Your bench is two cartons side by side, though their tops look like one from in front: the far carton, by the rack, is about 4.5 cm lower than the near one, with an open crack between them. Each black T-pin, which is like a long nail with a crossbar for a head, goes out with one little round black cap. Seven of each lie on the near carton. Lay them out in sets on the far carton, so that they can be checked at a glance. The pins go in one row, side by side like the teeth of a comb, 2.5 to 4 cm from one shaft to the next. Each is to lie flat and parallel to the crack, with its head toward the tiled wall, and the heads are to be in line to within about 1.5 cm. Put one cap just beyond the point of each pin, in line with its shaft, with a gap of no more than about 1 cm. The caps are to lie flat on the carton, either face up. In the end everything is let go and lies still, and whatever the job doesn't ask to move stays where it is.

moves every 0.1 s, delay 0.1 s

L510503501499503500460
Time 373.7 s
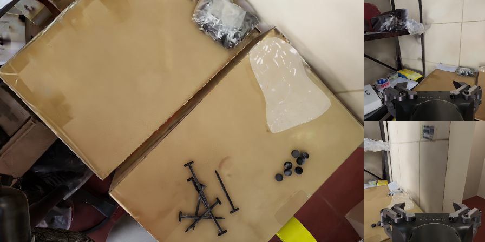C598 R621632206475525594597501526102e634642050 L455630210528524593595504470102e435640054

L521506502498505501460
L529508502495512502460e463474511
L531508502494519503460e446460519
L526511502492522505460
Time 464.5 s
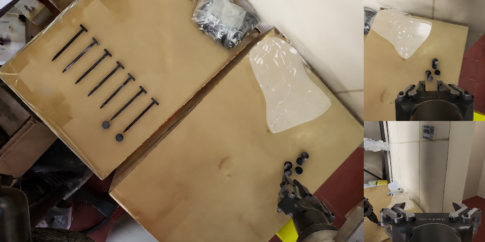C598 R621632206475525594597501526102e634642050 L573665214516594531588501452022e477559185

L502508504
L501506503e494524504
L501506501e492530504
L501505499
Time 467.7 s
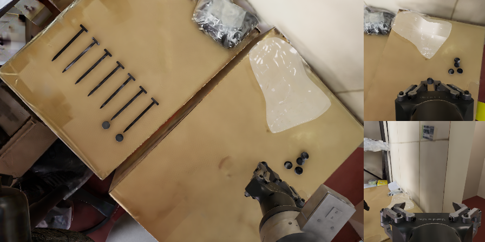C598 R621632206475525594597501526102e634642050 L556660221517594528586500448014e457569183

L438503518497506502490e478424472
L434501521499506503490
L429501524500505503490
L430503521498505503490e506449475
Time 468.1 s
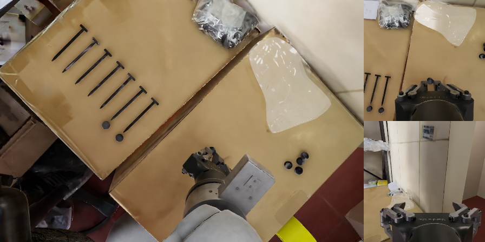C598 R621632206475525594597501526102e634642050 L532661228519595523580499440014e447548173

L432502522498504503490e505465481
L433501524499504503490
L434505522499505502490
L435508521498505502490e490501495
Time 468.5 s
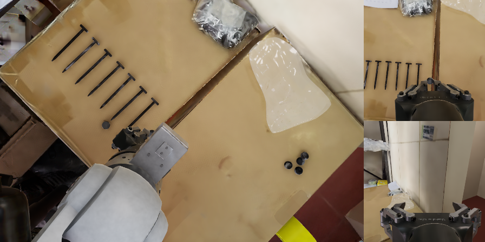C598 R621632206475525594597501526102e634642050 L505663236517597519574500433014e446537166

L444521519498504501490e500506504
L451532519499503502490
L469536510
L485532505
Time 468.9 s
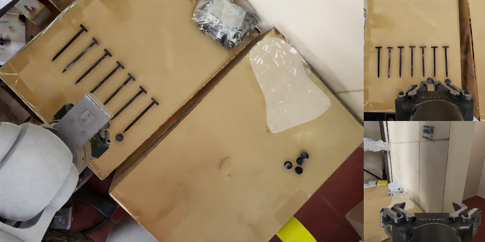C598 R621632206475525594597501526102e634642050 L485673243516597515570499428014e444540167

L496522503e518502511
L497516501e522497509
L498508501
L498505501
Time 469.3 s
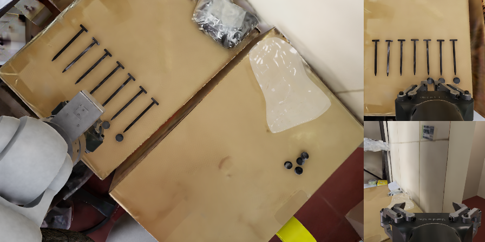C598 R621632206475525594597501526102e634642050 L482681243516597515570499428014e449543171

L500503501
Le509496502
Le509496501
hold
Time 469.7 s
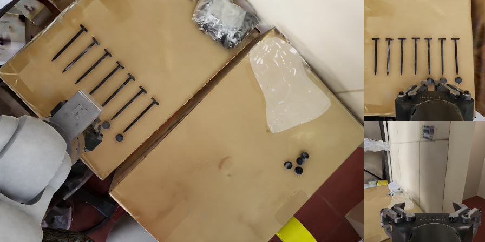C598 R621632206475525594597501526102e634642050 L482682243516598515570499429014e450543172

hold
hold
L501499500500500500514
L500499500500500500509
L500500500500500500507
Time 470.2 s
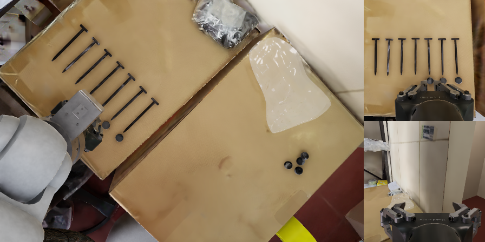C598 R621632206475525594597501526102e634642050 L482682244516598515570500429018e451543172

hold
hold
hold
L501488500
L501476500
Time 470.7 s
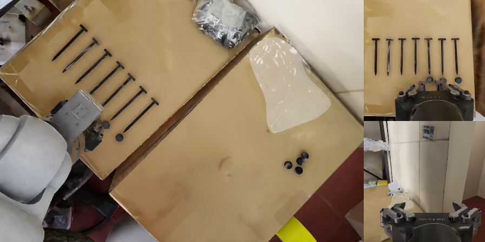C598 R621632206475525594597501526102e634642050 L482682243516598515570499429022e451542172

L512460497501499499500
L521454492501497499500e515463481
L540463486502496499500e525464483
L549475481502496500500
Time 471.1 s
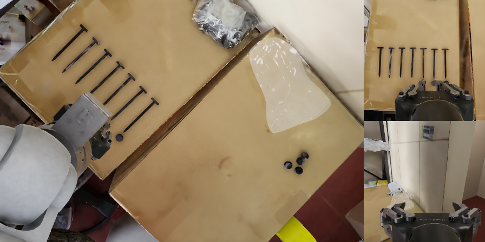C598 R621632206475525594597501526102e634642050 L489666242517597517573499431022e454532167

L557491473501496499500
L560497475501495498500
L560502474501496499500
L559501476502496499500
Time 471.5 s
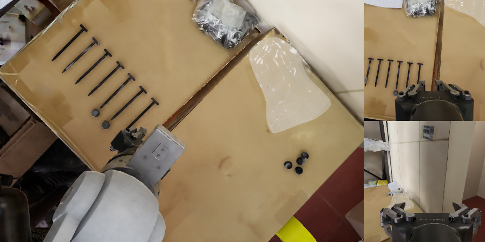C598 R621632206475525594597501526102e634642050 L511662234517596521578500438022e464525164

L561500476502496499500
L560501476501495499500e509508509
L560501476501496499500e504515514
L561501475501495498500
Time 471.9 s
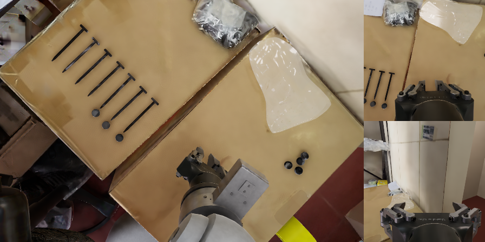C598 R621632206475525594597501526102e634642050 L535662226516595526583501444022e473525166

L562500477502496498500
L560501477502496499500e486554537
L553501479501496498500e480567541
L550499481500497497500
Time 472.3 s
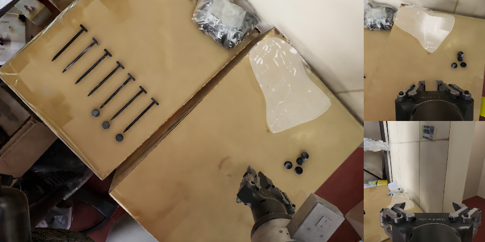C598 R621632206475525594597501526102e634642050 L558663217515594530587502450022e476537175

L537498488
L526499492e507527512
L511499498e500519507
L504500499
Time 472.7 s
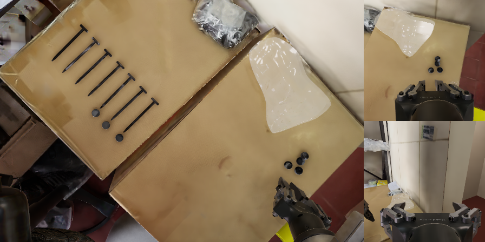C598 R621632206475525594597501526102e634642050 L571662212516594530588500452022e477551182

L499499502
L499499502
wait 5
L504505507
L507510514
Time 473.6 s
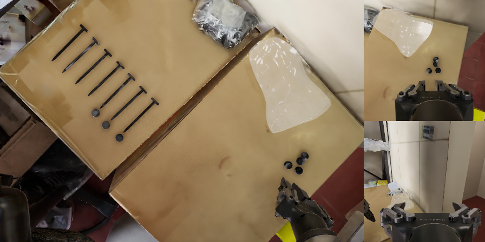C598 R621632206475525594597501526102e634642050 L572662213516594530588500452022e476554183

L508513513e500530509
L506514510e496536510
L505512504
L503508504
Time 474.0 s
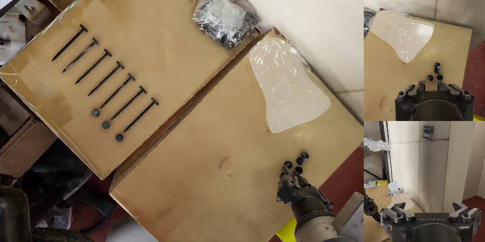C598 R621632206475525594597501526102e634642050 L574667217516594530588500452022e477564186

L502506503e494524504
L502506500e493529504
L502505498
L502502500
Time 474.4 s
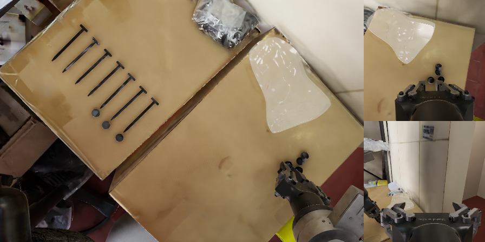C598 R621632206475525594597501526102e634642050 L574670218516594530588500452022e476571187

L501502501
L501502500e497513501
L501502499e496515501
L500503498
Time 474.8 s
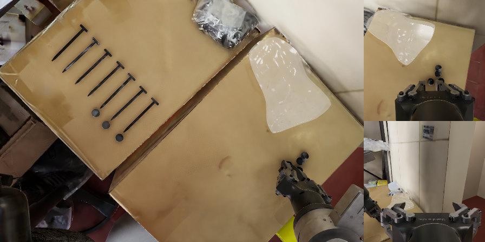C598 R621632206475525594597501526102e634642050 L575670219516594531588500452022e475574187

L500503498499500500477
L500502498499500500477
L499502500500500500486
L499502500500500500487
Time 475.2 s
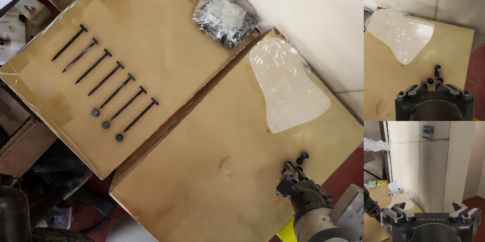C598 R621632206475525594597501526102e634642050 L575670219517594530588500452014e475575187

L499502500500500500487
L499498499
L499494499
L499485500
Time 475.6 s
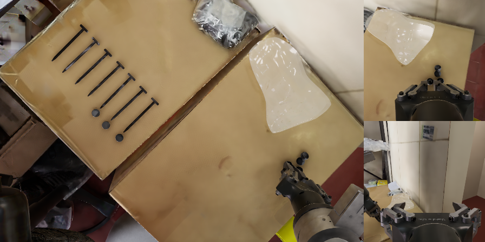C598 R621632206475525594597501526102e634642050 L575670219517594530588500452014e475575187

L501477501
L503473502
L502475501e497496499
L502484501e497501500
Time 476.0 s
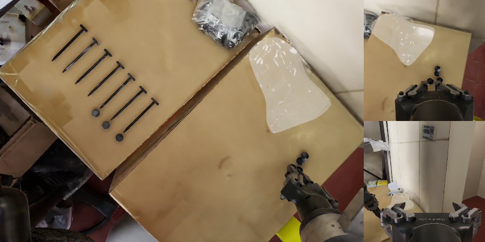C598 R621632206475525594597501526102e634642050 L574663219516594530588500452014e474572187

L503493500
L502499499
L501498499
L501498499
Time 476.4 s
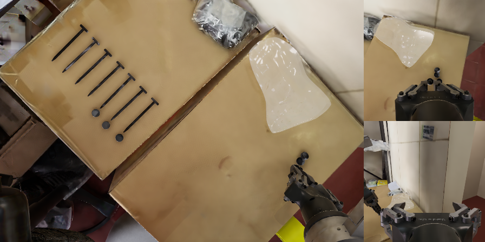C598 R621632206475525594597501526102e634642050 L574661219516594530588500452014e473572187

L501498500
hold
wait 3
L489500504
L477501508
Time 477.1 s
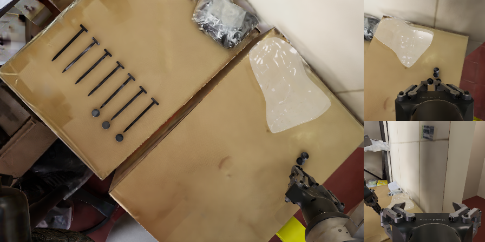C598 R621632206475525594597501526102e634642050 L574660219517594530588500452014e472572187

L461502513500502500490
L451503514500504500490
L442503517500505500490
L442503516500506500490e452485481
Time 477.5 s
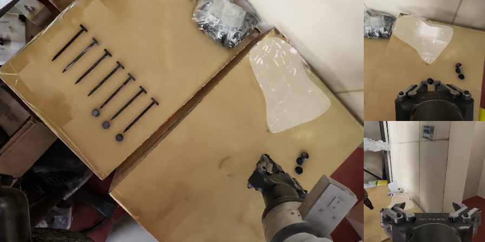C598 R621632206475525594597501526102e634642050 L557661225518594530586500449014e457571183

L441503516500505500490e462459477
L440502518500505501490
L437502519500505501490
L436503520500505501490e488451474
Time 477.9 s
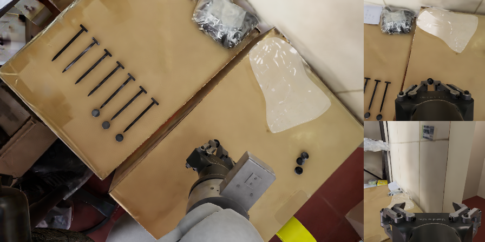C598 R621632206475525594597501526102e634642050 L534662232521594528581499442014e442558175

L435502521500505501490e490463477
L435502521500504501490
L436502521500504501490
L438503520500504501490e485494486
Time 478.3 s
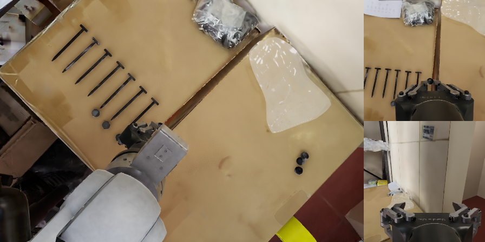C598 R621632206475525594597501526102e634642050 L509663239523594526576499435014e436546166

L439505522501504500490
L438509522501504500490
L447522518500503500490e500504502
L457533514499502500490e509506511
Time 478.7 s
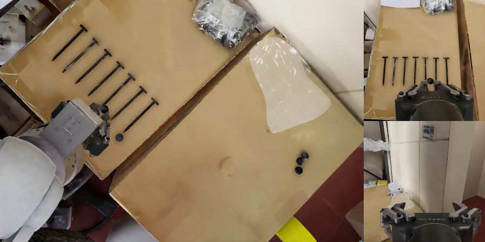C598 R621632206475525594597501526102e634642050 L486666247525594525571500430014e430547162

L472534507
L485529504
L497520502
L499515501e513499509
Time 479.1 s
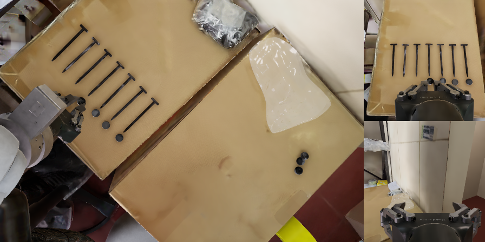C598 R621632206475525594597501526102e634642050 L477678250525594523570499429014e433550166

L500508502e515494508
L499505500
L499502501
hold
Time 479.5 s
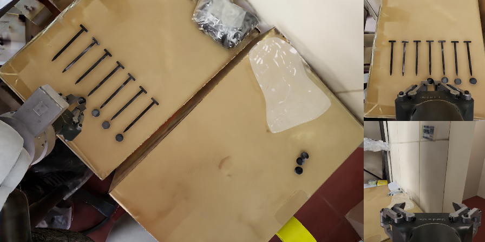C598 R621632206475525594597501526102e634642050 L476682250525594524570499429014e436550168

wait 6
L500500499500500500514
L500500499500500500509
L500500500500500500507
hold
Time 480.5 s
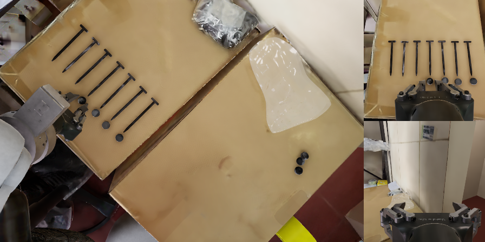C598 R621632206475525594597501526102e634642050 L476682250525594523570499429022e436550168

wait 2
L500487500
L501476500
L512461496
L522456490501499499500
